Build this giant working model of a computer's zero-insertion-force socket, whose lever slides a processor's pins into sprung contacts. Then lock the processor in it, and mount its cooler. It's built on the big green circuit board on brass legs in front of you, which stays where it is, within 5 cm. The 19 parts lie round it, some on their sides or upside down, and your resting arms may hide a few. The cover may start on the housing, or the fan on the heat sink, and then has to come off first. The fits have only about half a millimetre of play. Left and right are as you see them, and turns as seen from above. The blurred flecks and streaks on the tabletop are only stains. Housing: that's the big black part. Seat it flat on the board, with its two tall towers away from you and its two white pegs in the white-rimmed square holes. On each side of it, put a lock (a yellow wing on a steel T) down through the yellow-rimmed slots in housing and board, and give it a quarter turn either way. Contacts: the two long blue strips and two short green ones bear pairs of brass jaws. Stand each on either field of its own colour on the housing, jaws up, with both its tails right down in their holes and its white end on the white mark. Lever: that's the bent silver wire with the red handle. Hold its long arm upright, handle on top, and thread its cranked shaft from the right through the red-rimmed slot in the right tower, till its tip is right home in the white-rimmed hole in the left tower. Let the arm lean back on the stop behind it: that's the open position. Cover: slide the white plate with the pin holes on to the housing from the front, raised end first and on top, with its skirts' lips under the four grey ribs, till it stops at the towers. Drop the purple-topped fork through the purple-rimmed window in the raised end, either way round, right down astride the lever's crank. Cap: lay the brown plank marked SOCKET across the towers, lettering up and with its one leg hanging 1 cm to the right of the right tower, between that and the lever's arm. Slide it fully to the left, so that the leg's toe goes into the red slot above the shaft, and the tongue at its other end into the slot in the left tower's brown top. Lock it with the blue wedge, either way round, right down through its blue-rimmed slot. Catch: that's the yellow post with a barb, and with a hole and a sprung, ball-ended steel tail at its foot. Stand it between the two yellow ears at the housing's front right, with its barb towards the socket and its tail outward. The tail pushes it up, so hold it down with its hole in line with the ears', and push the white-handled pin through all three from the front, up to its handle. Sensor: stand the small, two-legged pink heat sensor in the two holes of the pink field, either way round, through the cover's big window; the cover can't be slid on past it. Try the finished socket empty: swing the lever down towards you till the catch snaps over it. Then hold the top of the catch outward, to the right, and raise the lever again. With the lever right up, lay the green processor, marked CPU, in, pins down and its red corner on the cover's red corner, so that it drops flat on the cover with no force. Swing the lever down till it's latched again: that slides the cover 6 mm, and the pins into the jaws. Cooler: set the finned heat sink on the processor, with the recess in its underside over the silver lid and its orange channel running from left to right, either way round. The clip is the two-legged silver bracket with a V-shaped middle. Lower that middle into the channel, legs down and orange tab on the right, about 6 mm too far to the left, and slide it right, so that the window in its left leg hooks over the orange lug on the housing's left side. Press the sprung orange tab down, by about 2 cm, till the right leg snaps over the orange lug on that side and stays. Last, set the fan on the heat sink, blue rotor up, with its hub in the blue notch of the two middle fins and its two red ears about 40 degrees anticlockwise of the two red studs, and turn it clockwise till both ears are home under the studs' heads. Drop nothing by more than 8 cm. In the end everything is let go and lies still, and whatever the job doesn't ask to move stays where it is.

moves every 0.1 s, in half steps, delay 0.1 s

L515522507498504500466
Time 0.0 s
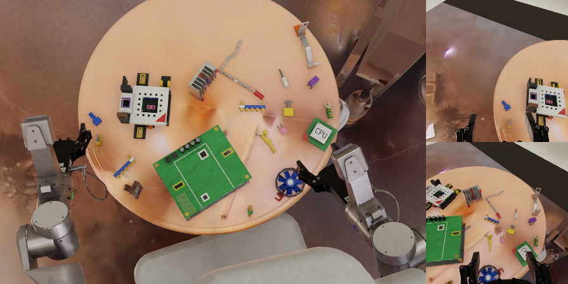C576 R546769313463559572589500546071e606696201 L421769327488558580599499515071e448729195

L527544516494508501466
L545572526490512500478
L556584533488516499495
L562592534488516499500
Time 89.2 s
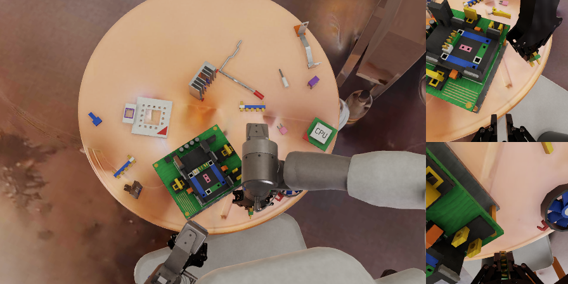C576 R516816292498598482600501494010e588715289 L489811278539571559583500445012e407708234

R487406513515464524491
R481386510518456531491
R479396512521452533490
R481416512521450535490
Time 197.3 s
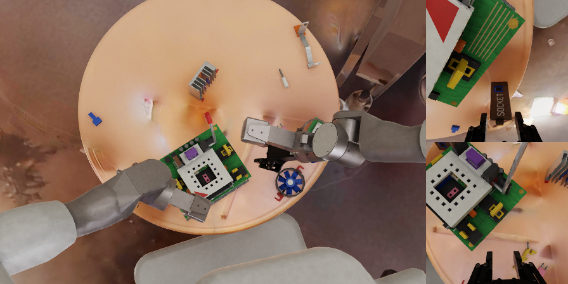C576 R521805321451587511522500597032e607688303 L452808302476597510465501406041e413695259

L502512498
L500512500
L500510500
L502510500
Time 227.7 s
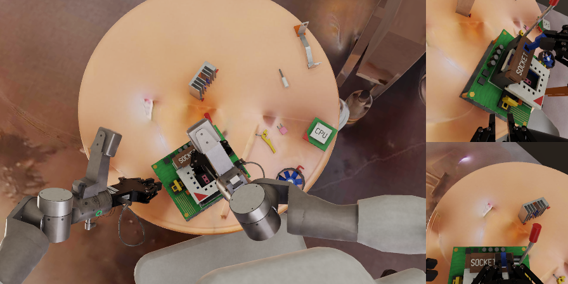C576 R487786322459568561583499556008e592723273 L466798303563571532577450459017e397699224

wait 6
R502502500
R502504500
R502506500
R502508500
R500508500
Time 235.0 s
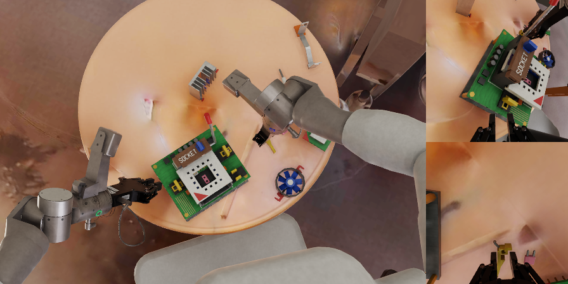C576 R527824335499600499574502568019e581710299 L466798303563571532577450459017e397699224

R500510498e490494508
R500504498e494494509
hold
hold
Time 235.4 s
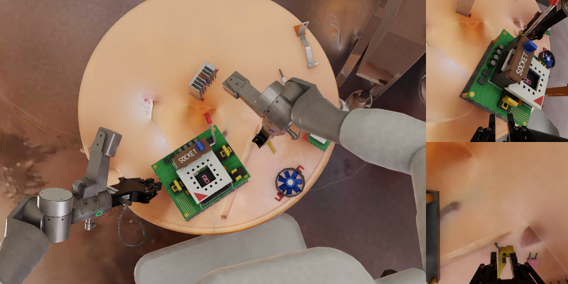C576 R527826334499600498573502568019e579709300 L466798303563571532577450459017e397699224

hold
hold
R500502500500500500486
R500502500500500500486
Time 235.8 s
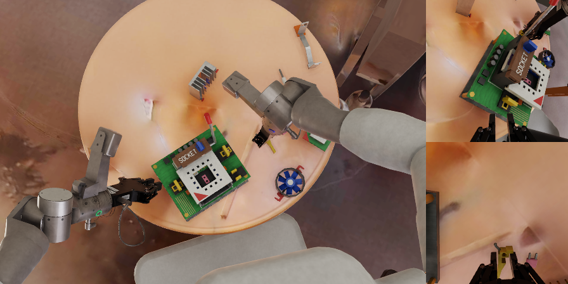C576 R527826334499600499573502568017e579709300 L466798303563571532577450459017e397699224

R500502500500500500491
R500502500500500500491
R500502500500500500491
hold
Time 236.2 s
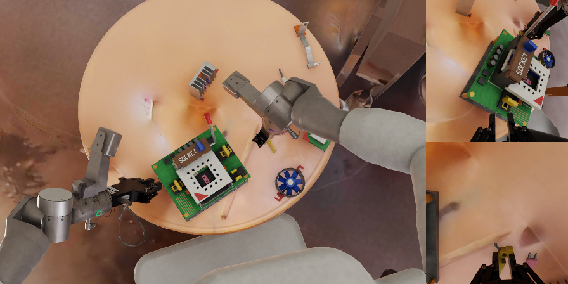C576 R527826334499600499573502568015e579709300 L466798303563571532577450459017e397699223

R500494500 L500482502513492497507
R500488500 L501466506526482495507
R500482498 L501448504537472492505
R500478502 L505434505545466490500
R500470502 L506434501547466490500
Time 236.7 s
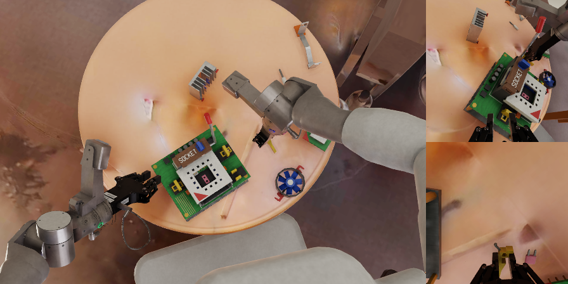C576 R527824334499600499573502568015e581709300 L465789307558558557582457461023e396698215

R500462502 L508434500548466488500
R491444502499504504490 L508434502548464488500
R485430501496506507490e536472512 L508436502546464488500
R478404499495510513490e548464513 L510442502542468487500
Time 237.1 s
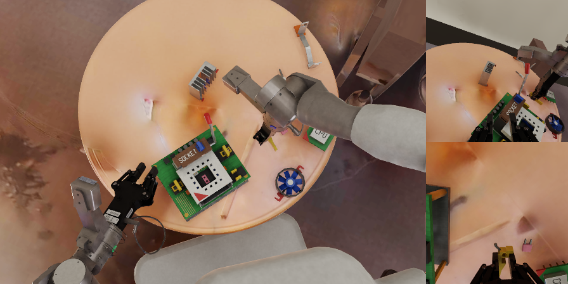C576 R526815333498600497574503567015e586706301 L464774309542528587588464469023e399702206

R479384502497510514490 L503450505539470490500e550554476
R475374503497512516490 L503464505528478494500e545544481
R473372500497512516490 L502478502518484494500
R473374500497512516490 L499490504509492496500
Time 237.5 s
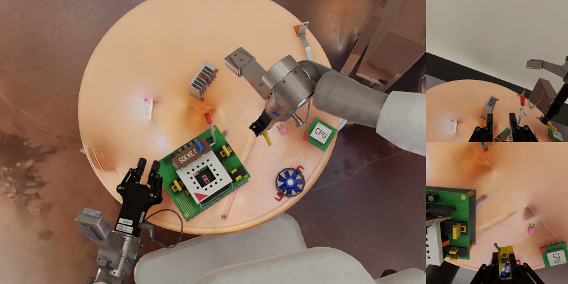C576 R522793332488599494579513560015e596700302 L465764310526502597591466477023e406710202

R473372500497512516490e535448516 L502498502
R461378502493520523490e534450514
R451384499492524527490
R436424492488534536490
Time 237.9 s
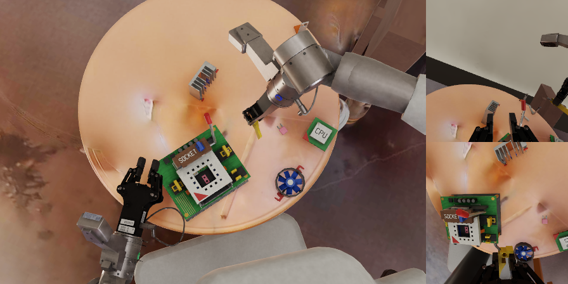C576 R514768330473596490583528548015e603692303 L465763310524500597591466478023e408712202

R423458489486540544490
R423488477480542545490
R422498473479540547490
R424504473479540547490e510558447 Le506504491
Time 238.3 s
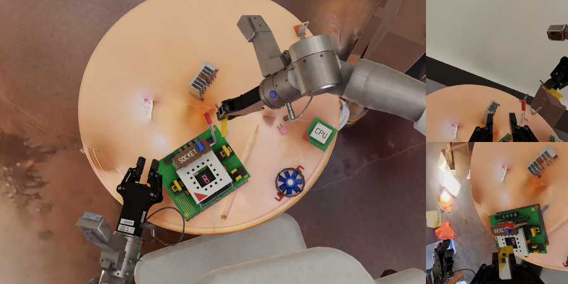C576 R497759329442581493579558519015e607694299 L465763310524500597591466478023e408712202

R426506473478540544490e501566439 Le506504489
R419512470478542546490
R419518470478542546490
R427534470478536542490
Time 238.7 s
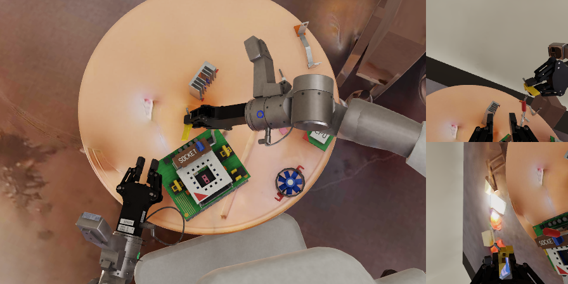C576 R481759326417556506555582488015e606706288 L465763310523500597591465478023e409712201

R434546473482534537490e455574425
R453544479486526528490e457562433
R467534482487518520490
R486518497494510509490
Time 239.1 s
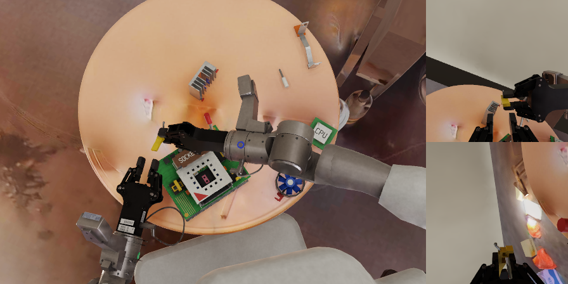C576 R469766321409536519530591470015e599718276 L465763310523500597591465478023e409712201

R494504499
hold
hold
hold
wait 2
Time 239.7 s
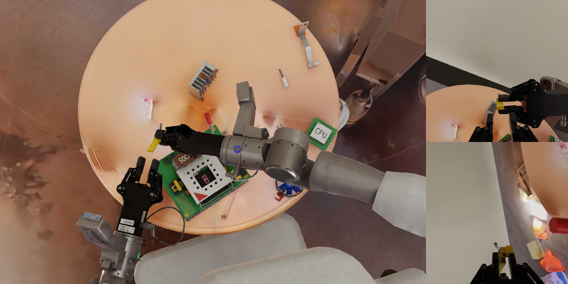C576 R467768321408534521526591467015e597720274 L465763310523500597591465478023e409712201

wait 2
L501502504
L502502511502498500500
L499502512
L499500512
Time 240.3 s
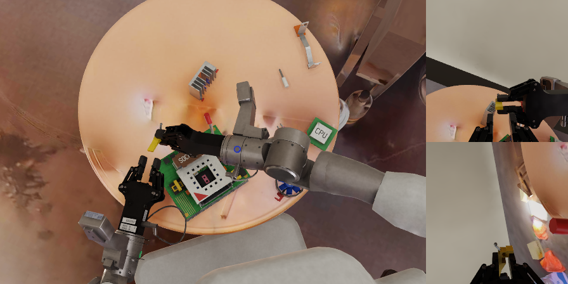C576 R467767321408534521526591467015e597720274 L466763311523499597591465478023e410713201

L499500514
L499500512
L499500514
L501500515
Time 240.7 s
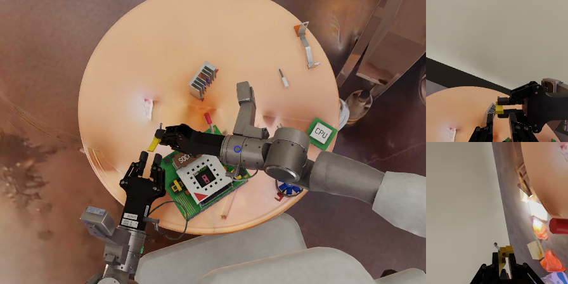C576 R467767321408534521526591467015e597720274 L466763313523499597591466478023e411714202

L499500512
L499500512
L499500512
L499500512
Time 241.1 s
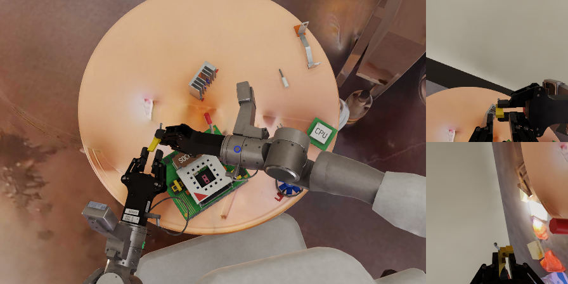C576 R467767321408534521526591467015e597720274 L467763315523499597591466478023e411715203

L498500510
L497500505
hold
hold
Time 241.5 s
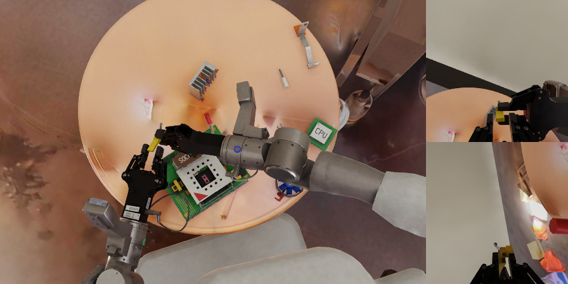C576 R467767321408534521526591467015e597720274 L467763316523499597591466478023e412715204

hold
L498502502500498500477
L500502502500498500477
L500500500500500500488
L500500500500500500489
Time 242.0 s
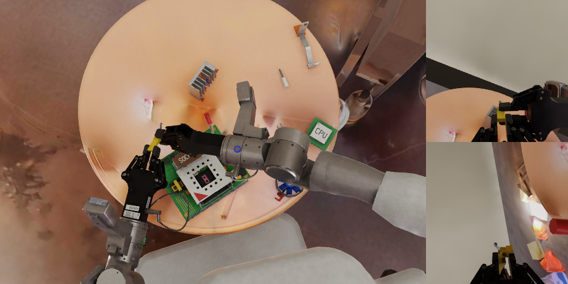C576 R467767321408534521526591467015e597720274 L467763317522499598592466479011e412715204

L500500500500500500489
L500500500500500500489
R500500500500500500514
R500500500500500500507
hold
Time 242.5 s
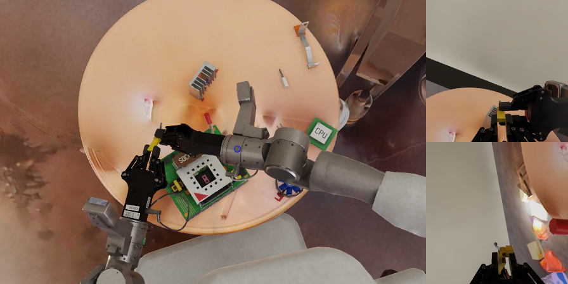C576 R467767321408534521526591467020e597720274 L467763317522499598592466479011e412715204

hold
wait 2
R506498499
R511496496
R519494496
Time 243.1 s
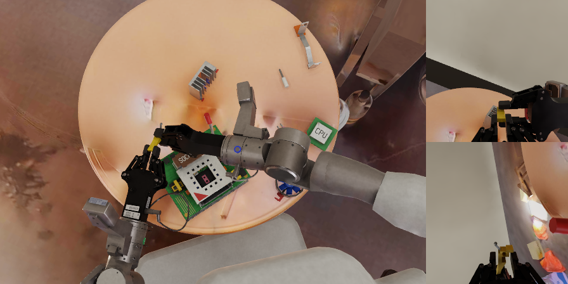C576 R468767321408534521526591467022e598719274 L467763317522499598592466479011e412715204

R521492496
R531490497 L509498498494506507490
R541486493 L517498496489510512490
R551478511511500488500e540480486 L524494495484514517490
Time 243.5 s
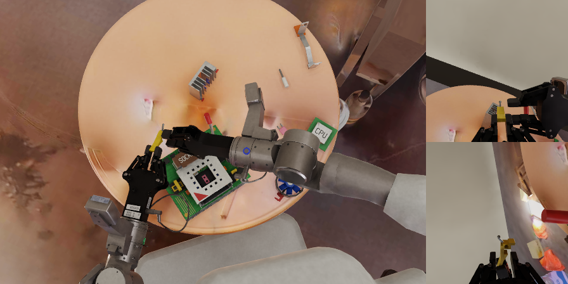C576 R472765320408534521526591467022e603717273 L468764317525503597592468478011e410714204

R557468529520498476500e542474497 L530494494481518522490
R576456554532498464500 L530488492481520522490
R594456566543496454500 L532488493481520522490
R603466574546496451500 L532490493479520522490
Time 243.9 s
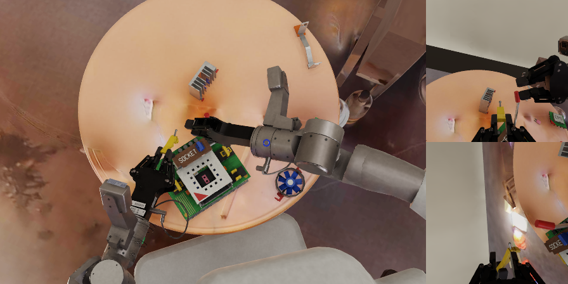C576 R486760326417549526546587483022e611711274 L474764315535522591593479470011e404708205

R603478574546496449500 L532490495479520522490
R603490574546496449500 L532488495481520522490
R601492571546496451500e527462506 L532488495481520522490
R602502567544496448500e523470499 L532488495481520522490
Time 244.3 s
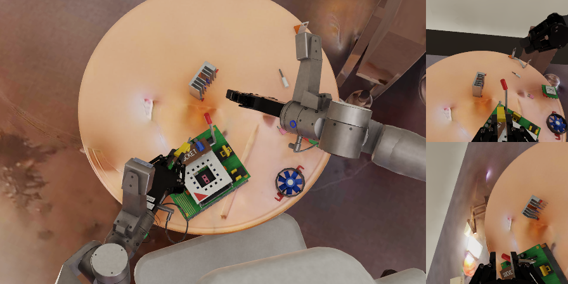C576 R507757342437564544575566511022e620700278 L480764313542543580590489459011e400704209

R602508567544496448500 L531486497483520521490
R590544557536496457500 L533486497481522520490
R578580548529498463500 L536488496481522522490
R557614529519500471500 L537486500483520523490e516518549
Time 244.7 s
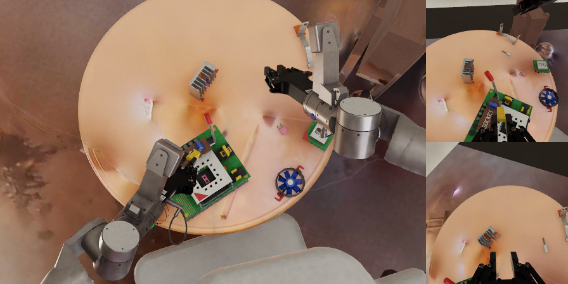C576 R526762355458565563591531528022e622696278 L486764311544562565585496447011e399703216

R536628514512498482500 L537486500481520520490e523522554
R529634508509498486500 L535484500481520520490
R530634511507500485500e451564481 L534484501483520521490
R526634510507500485500e441566479 L534486501483520521490
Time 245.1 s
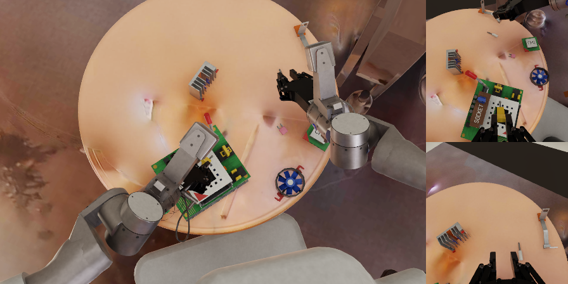C576 R534786360466563570593515532022e616705277 L492763309541578547576500435011e404706228

R530634511509502486500 L533490501481520522490
R528622512507502487500 L533490501481520522490e532474607
R523610509506500489500 L534490501483520523490e520426633
R518576512506500491500 L523492507486520526490
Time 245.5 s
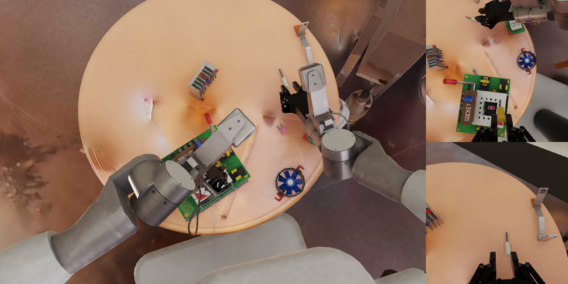C576 R539811363471561574594505533022e603716275 L500762306534590528566499425011e411705245

R513558507504500493500 L519492508487518524490
R505526507 L513494507490514516490e528428578
R502508502 L507496508495510513490e521444554
L501500504498504508490
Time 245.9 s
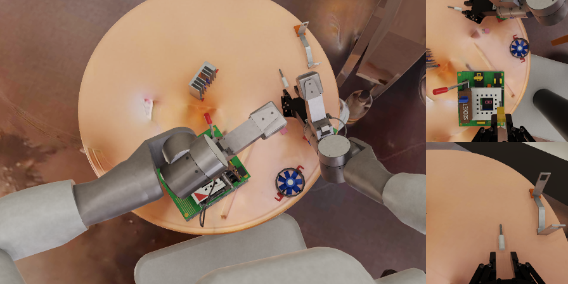C576 R541820364473560575594501533022e595721275 L504761306524596515557499418011e416691264

L501500504
L500502502
hold
hold
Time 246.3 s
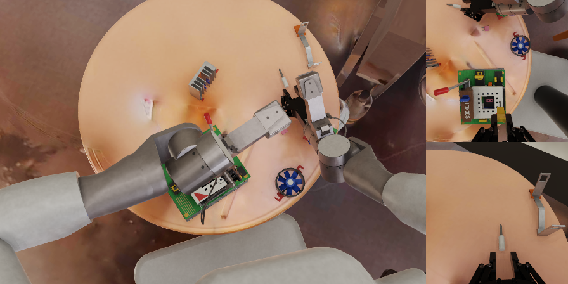C576 R541820364473560575594501533022e595721275 L504761307522596515556500417011e417688267

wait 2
R499502504500500500494
R498506508500500500494
R496506507
R496506507
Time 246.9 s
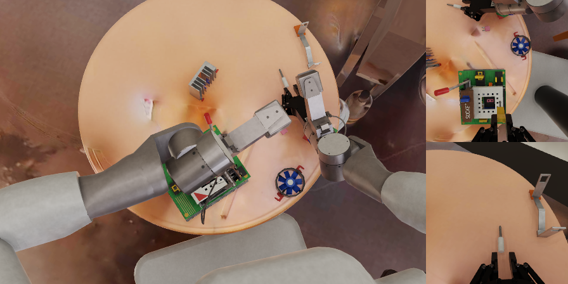C576 R541821365473560575594500533017e594721276 L504761307522596515556500417011e417688267

R496506509
R497504505
R494506507
R496508507
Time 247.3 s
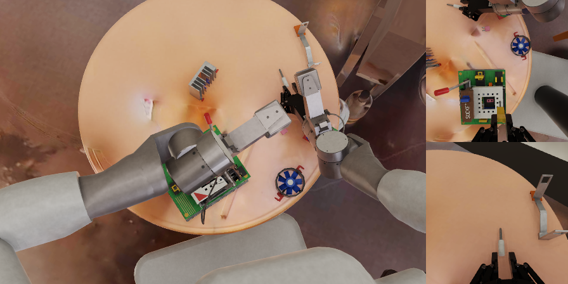C576 R541822367473560575594500533017e592721276 L504761307522596515556500417011e417688267

R496506507
R496506507
R496508507
R497506505
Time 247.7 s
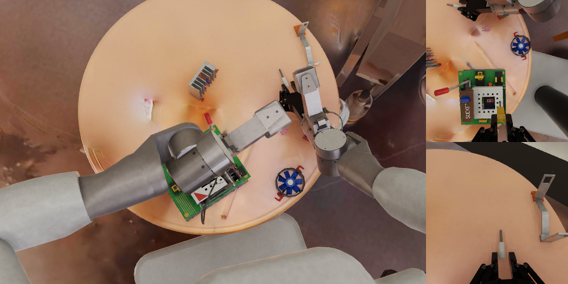C576 R540823368473560575594500533017e589722277 L504761307522596515556500417011e417688267

R497504505
R496506507
R496506507
R497506505
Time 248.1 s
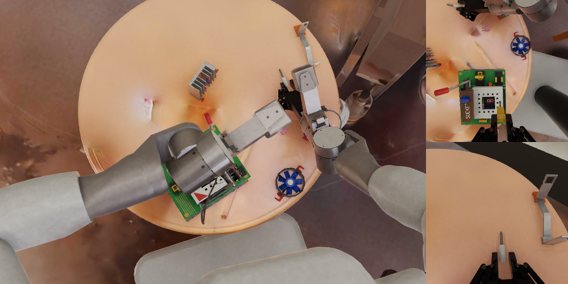C576 R540824369473560575594500533017e587722278 L504761307522596515556500417011e417688267

R497502503
hold
hold
hold
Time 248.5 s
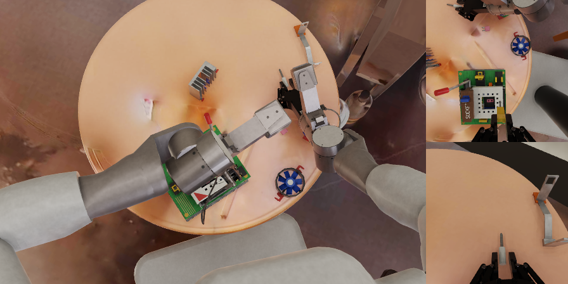C576 R539824370473560576594500533017e586722279 L504761307522596515556500417011e417688267

R498502500500500500483
R498502500500500500483
R500502500500500500491
R500502500500500500491
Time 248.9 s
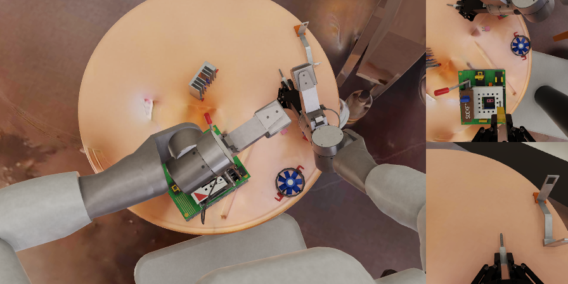C576 R539824370473560576594500533009e585722279 L504761307522596515556500417011e417688267

R500502498500500500491
hold
hold
R500494498 L507530504
R500488498 L514560509
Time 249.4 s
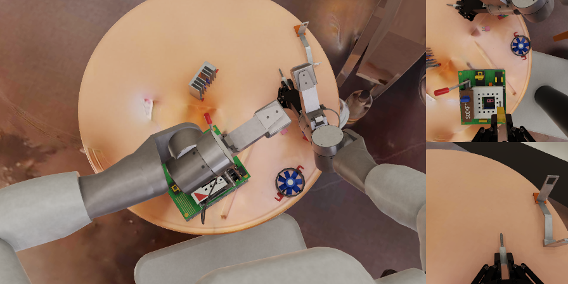C576 R539824370473560576594500533009e586722279 L504761308522596516556501417011e418688268

R502484498 L519598506e531512515
R504482499 L523618509e544512522
R504474499 L512598509
R504466499 L509568504
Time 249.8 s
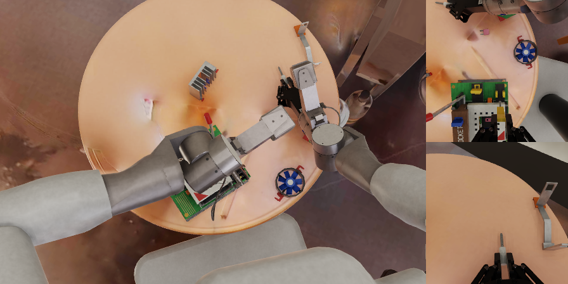C576 R538820370473559576594500534009e590721278 L509780310522596516556500417011e424691270

R498460473503494503491 L508540500
R489456448509490504491 L502526498e513490513
R484454413515484507491 L502514498e509484514
R475450388518480510492 L497508503
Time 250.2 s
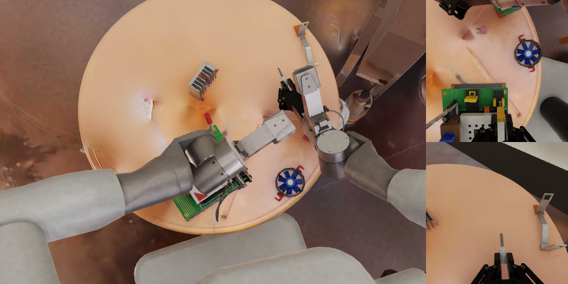C576 R536811364468554578592500538009e599718275 L510788311522596515556500417011e428692272

R475470372518478510491 L500516502
R472486365518476510491e526502438 L500524500
R473502363510480510491e516506438 L500522498
R476508366501486513491 L499518496
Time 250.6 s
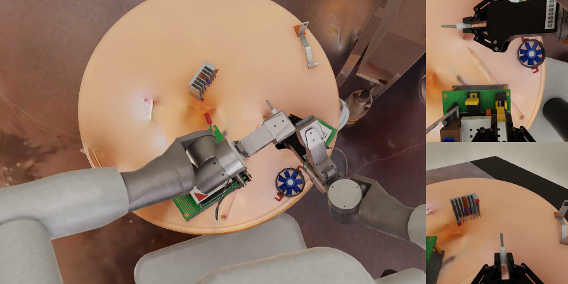C576 R530804340451539578585500553009e608717265 L510791311522596515556501417011e429692273

R470506366489492512492 L500510498
R470508364477496509492 L501504496
R469504364473496510492
R474504367473498510492 Le501490506
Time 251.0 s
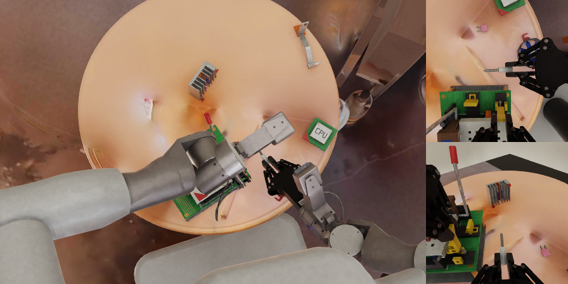C576 R524804314444541572581512557009e610716256 L510792311522596515556501417011e430692273

R478504387476500507492e513494452 Le503490507
R481502408480500506492e508494457
R484502462489500504492
R483508502
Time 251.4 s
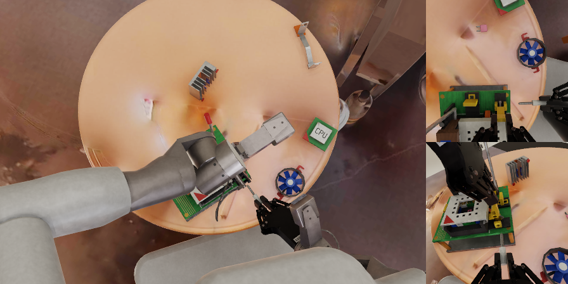C576 R519805294441548565580525555009e612715249 L510792311522596515556500417011e430691273

R487506520
R492506519
R498504510
R501502506
